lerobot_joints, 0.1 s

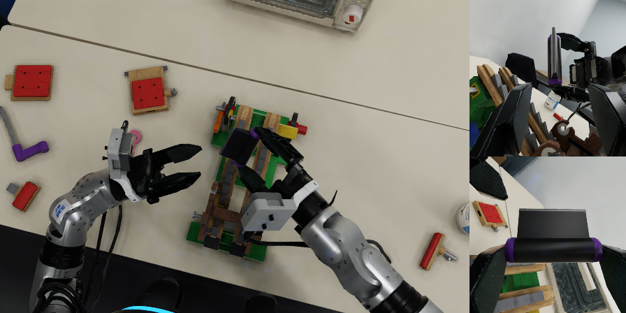R joints -59 -74 51 -27 27 -2 2, 316 -24 204, 57 81 -11, 53 -26 81, 68. L joints -21 30 9 -16 -69 38 -39, 285 53 183, 40 -85 34, -85 -22 47, 46. Camera 143 -40 808, 25 6 -97, 23 -97 0
{"right_j1.pos": -59.2, "right_j2.pos": -74.3, "right_j3.pos": 51.2, "right_j4.pos": -27.4, "right_j5.pos": 27.1, "right_j6.pos": -1.7, "right_j7.pos": 1.7, "right_grip.pos": 83, "left_j1.pos": -20.8, "left_j2.pos": 29.8, "left_j3.pos": 8.8, "left_j4.pos": -16.5, "left_j5.pos": -68.7, "left_j6.pos": 37.8, "left_j7.pos": -38.6, "left_grip.pos": 56}

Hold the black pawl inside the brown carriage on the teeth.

{"right_j1.pos": -59.1, "right_j2.pos": -74.2, "right_j3.pos": 51.2, "right_j4.pos": -27.5, "right_j5.pos": 26.8, "right_j6.pos": -1.8, "right_j7.pos": 1.5, "right_grip.pos": 33, "left_j1.pos": -20.8, "left_j2.pos": 29.8, "left_j3.pos": 8.8, "left_j4.pos": -16.5, "left_j5.pos": -68.7, "left_j6.pos": 37.8, "left_j7.pos": -38.6, "left_grip.pos": 56}
